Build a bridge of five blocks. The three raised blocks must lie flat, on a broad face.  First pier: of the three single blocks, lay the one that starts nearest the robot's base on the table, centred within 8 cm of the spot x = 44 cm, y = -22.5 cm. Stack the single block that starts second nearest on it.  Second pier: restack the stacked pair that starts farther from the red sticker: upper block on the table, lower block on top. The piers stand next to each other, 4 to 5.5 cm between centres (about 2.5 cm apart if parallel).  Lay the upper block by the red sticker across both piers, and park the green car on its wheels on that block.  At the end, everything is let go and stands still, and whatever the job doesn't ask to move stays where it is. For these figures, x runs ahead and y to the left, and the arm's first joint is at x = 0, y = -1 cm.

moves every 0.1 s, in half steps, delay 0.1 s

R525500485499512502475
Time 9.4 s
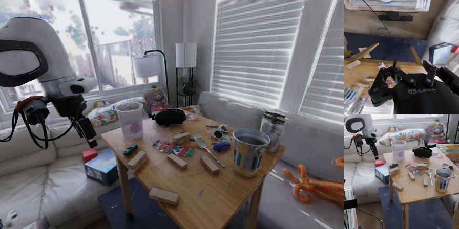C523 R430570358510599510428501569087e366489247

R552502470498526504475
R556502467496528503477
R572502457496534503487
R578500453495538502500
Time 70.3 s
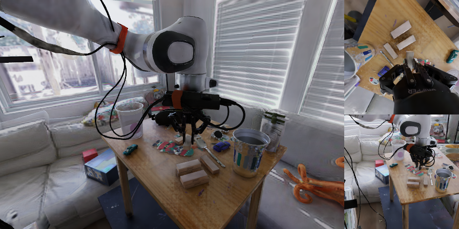C523 R512571356498600497401499511023e416478292

R492502429508450497490
R492506429508452497490
R493508432508454497490
R490506451509466495490
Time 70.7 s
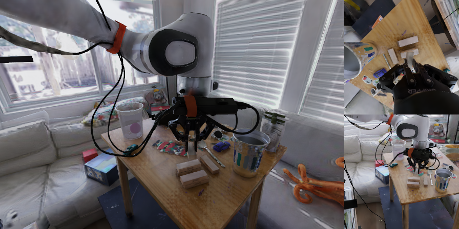C523 R512572346498600496401497488023e413477290

R491512460509470495490
R491516469509472495490
R490518471508474497490
R492516476508480497490
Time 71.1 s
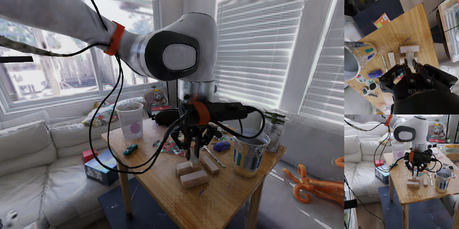C523 R513574340498600496404497471023e411477288

R493518483509488495490
R493518492507494495490
R490520497507498495490
R490520497507500495490
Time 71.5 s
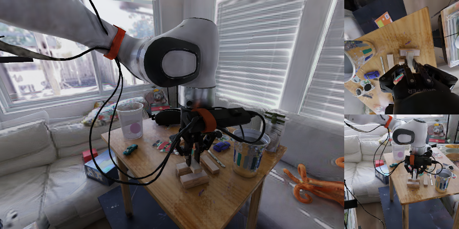C523 R513576339498600497406497467023e411477287

R492520498507500495490
R494516499506502496490
R494512499506502496490
R496508500506502496490
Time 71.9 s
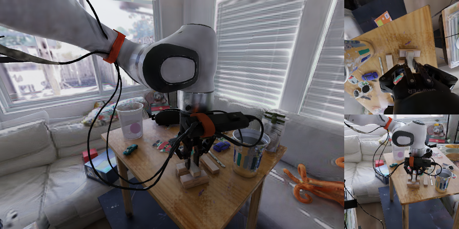C523 R512578338498600497406497466023e411477287

R497506501507502495490
R497506501507502495490
R496506500506502496490
R494504499506502496490
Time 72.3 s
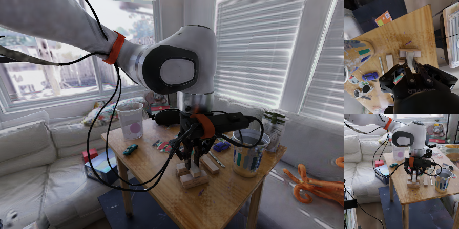C523 R513579339499600498406498466023e411476287

R492500498
R492500498
R494500499
R495500502
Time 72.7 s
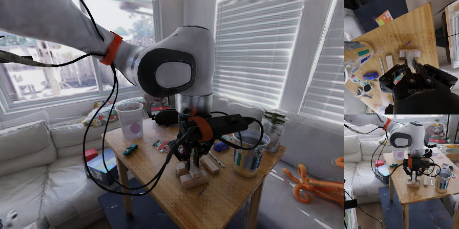C523 R512579338501600500406501467023e410476286

R498500504
R500500504
hold
hold
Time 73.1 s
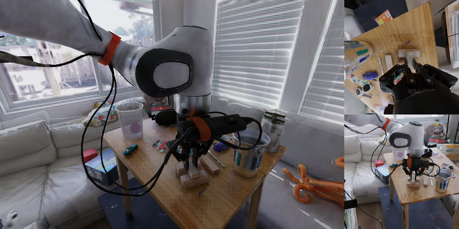C523 R511579338501600500406501467023e409476286

hold
hold
R502500501499500502524
R502500501499500502524
R502500501499500502524
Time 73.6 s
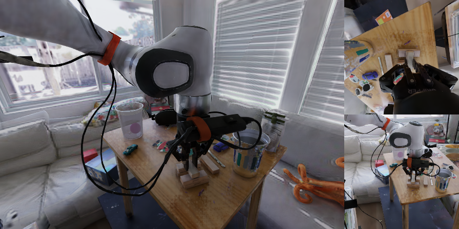C523 R511579338501600500406501467030e409476286

R502500501499500502516
R502500501499500502507
hold
hold
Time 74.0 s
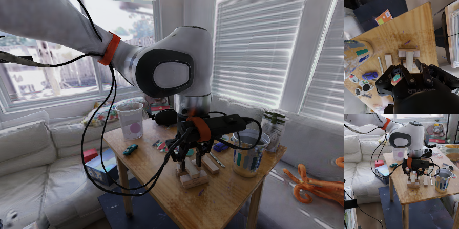C523 R511579338500600500406500467047e409476286

hold
hold
hold
hold
hold
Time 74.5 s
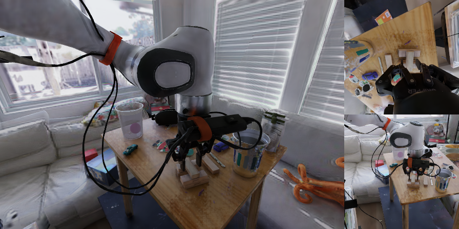C523 R512579339500600500406500467047e410476286

R500478500
R500456500
R478446514501510498500
R453442528501520498500
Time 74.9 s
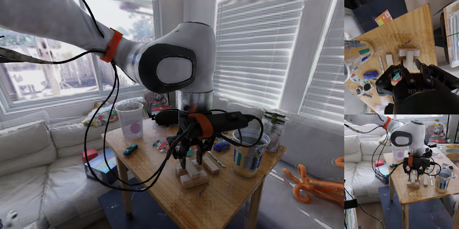C523 R512575339499600500406499467047e409476286

R449456527501520498500
R433470532499524497500
R423484536499528497500
R416494537499532497500
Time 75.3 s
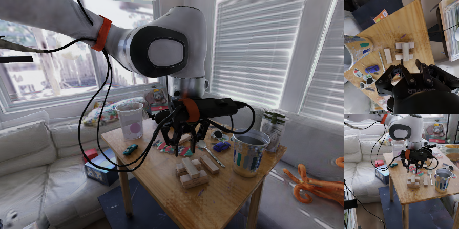C523 R504569346499600500403499477047e404476285

R406500539499534497500
R404500538499534497500
R406500534499534497500
R406500534497534496500
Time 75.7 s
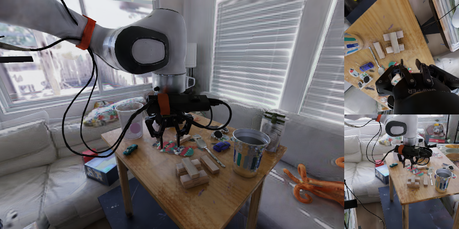C523 R493569353498600501401498489047e400475284

R404502534498536495500
R409502532498534495500
R407504531498534495500
R409504532498536495500
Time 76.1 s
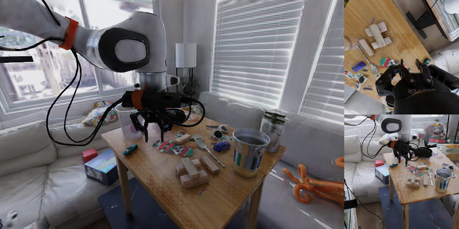C523 R481569361498600500400498504047e395475282

R413504529498536495500
R417508529498534495500
R424512523498532495500
R436514518498528495500
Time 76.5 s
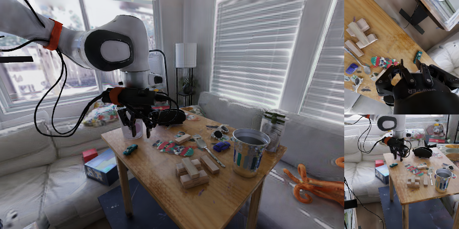C523 R469569368498600500402498518047e391475281

R446514511498526495500
R465512503500520496500
R474516499500518496500
R479520497501516494500
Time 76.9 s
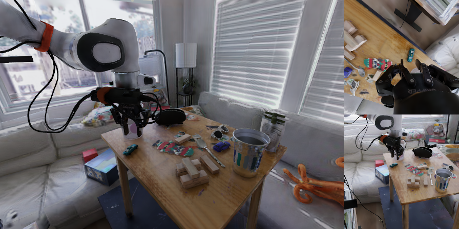C523 R462570371497600500403497525047e389476281

R482524496499516493500
R483524498499514493500
R485524499501514494500
R487524500502514492500
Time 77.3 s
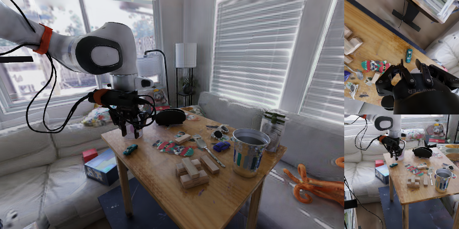C523 R459572372497600499405497530047e389476281

R487524500502514492500
R489522499502512492500
R492518498501510494500
R495514496501508494500
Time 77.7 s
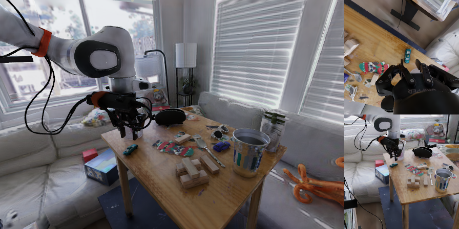C523 R458574373497600500405497532047e388476282

R498510495501508494500
R498510495501508494500
R498510495501508494500
R499508493499506493500
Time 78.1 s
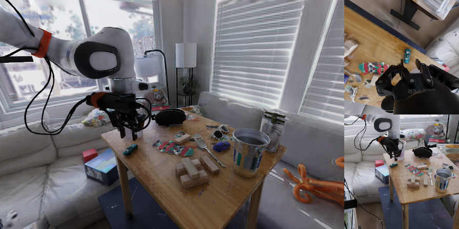C523 R458575373497600500406497534047e388476281

R499504493499504493500
R503500493
R506498492
R508498493
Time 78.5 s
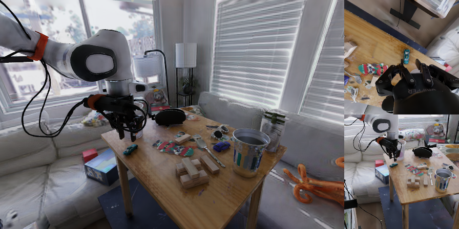C523 R457575373499600501406499535047e387476281

R510500494
R508500497
R504502500
hold
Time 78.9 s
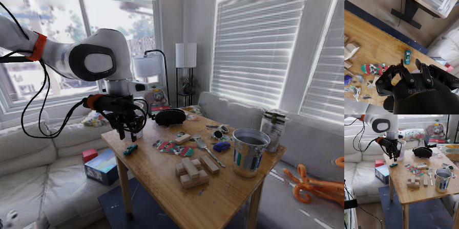C523 R458575371501600500407501536047e386476280

hold
hold
hold
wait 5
R500516504502506501500
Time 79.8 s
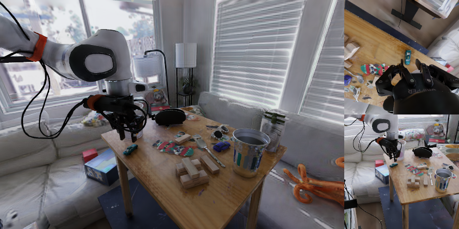C523 R458576372500600500406501535047e387476281

R500528504502510501500
R498538504499514502500
R497532501499510502500
R496528498500508500500
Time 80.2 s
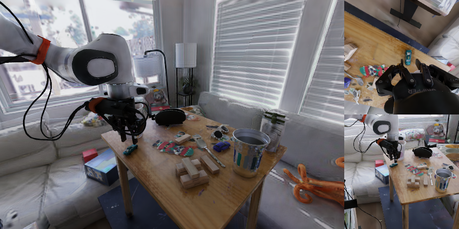C523 R458580373500600500408500540047e388476282

R499524497
R498524495
R498524495
R498522495
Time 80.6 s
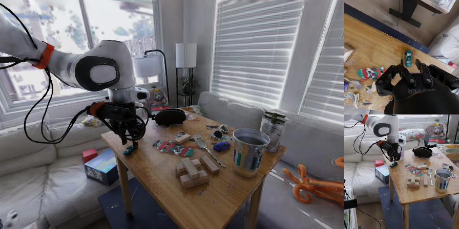C523 R458583373500600500409500541047e389476283

R498522495
R498520495
R498516495
R498510495
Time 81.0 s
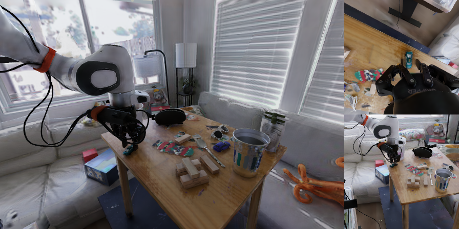C523 R458585373500600500409500541047e390475284

R498506495
R500502496
R500502496
R498502495
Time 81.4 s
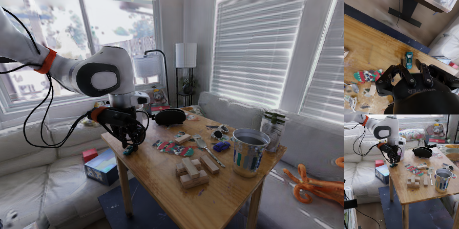C523 R458586373500600500409500541047e390475284

R498502495
R499500497
hold
R499496497
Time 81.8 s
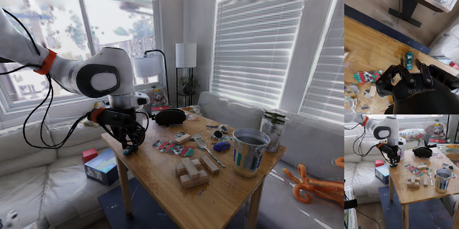C523 R458586372500600500409500541047e390475284

R499496497
R499496497
hold
R499498497500498500460
R499500497499498502460
R498500499499498502460
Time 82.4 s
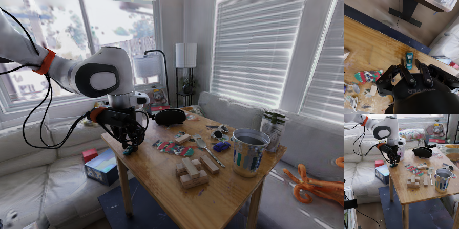C523 R458586372501600500409500541034e390476284

R500500500499498502466
R500500500499498502476
R500500500499498502478
R500500500499498502478
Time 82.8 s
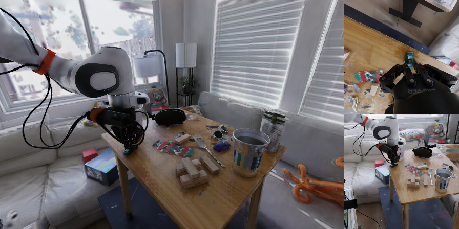C523 R458586372501600500409500541023e389476284

R500500500499498502478
hold
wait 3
R500478500
R500456500
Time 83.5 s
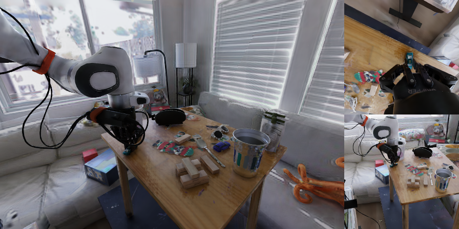C523 R457585372500600499409500541023e389476283

R512424497502490501490
R524398492503480499490
R545406475503472499490
R561422465503470499490
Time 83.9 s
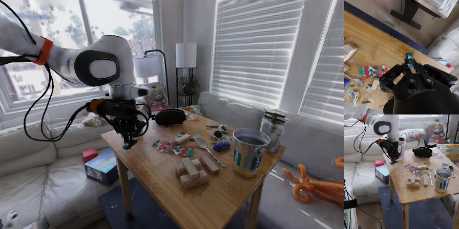C523 R460575370499600499406500533023e388476282

R571444459503470499490
R577468455503470499490
R582482455501470498490
R582490455500470500490
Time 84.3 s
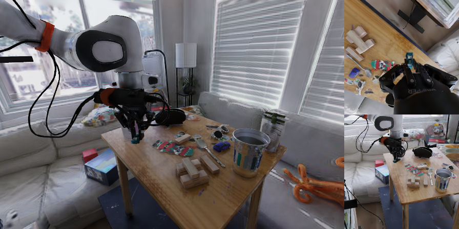C523 R473568361500600500401500516023e389476280

R583496458500470500490
R585498461502468501490
R587498462502468501490
R589498463502468501490
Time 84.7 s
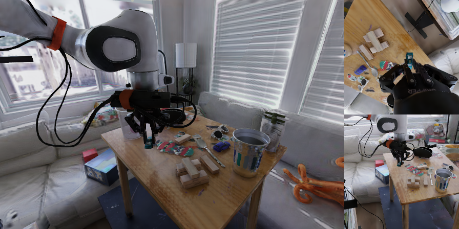C523 R485568353500600500400500500023e393475280

R591498464500470500490
R591498464500470500490
R591500464500470500490
R590502466500470500490
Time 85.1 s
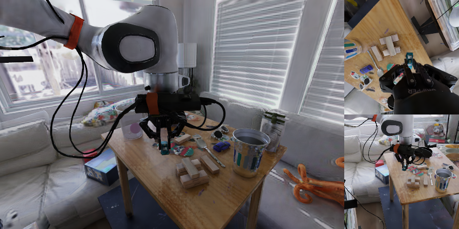C523 R496568346500600499401500487023e398475282

R585502468500472500490
R561502483500480500490
R553508488503482499490
R544512492501484498490
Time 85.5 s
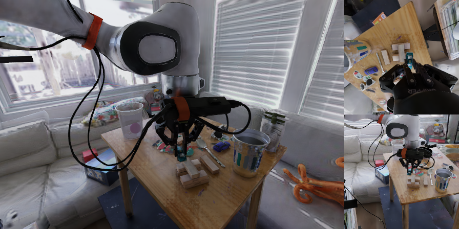C523 R505569341499600499403499475023e403475283

R541514493501484498490
R540512495501486498490
R536510500502490496490
R529512505502494496490
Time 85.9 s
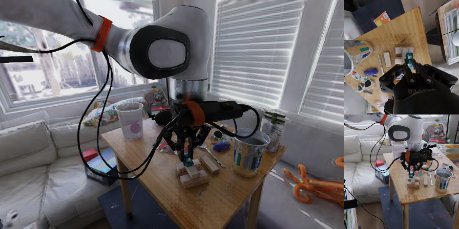C523 R509571338498600498405498468023e406476285

R522514509503496495490
R519516511504498495490
R519518511504500495490
R515522510
